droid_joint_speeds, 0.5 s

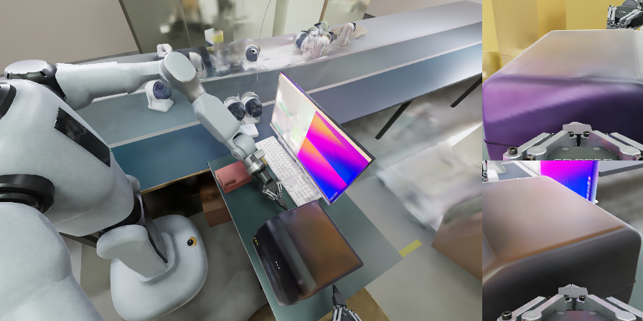R joints -17 31 -25 32 48 16 -80, 550 -502 176, 48 71 -51, 83 -55 1, 0. L joints 165 81 -79 -63 -95 -20 19, 558 -239 168, 20 -92 -35, -98 -21 0, 0. Camera 288 -413 833, 25 55 -80, 91 -42 0

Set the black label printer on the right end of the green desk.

[0.02, 0.00, -0.06, -0.13, -0.08, 0.00, 0.03, 1.00, 0.03, 0.01, 0.10, 0.04, -0.03, 0.07, -0.07, 1.00]
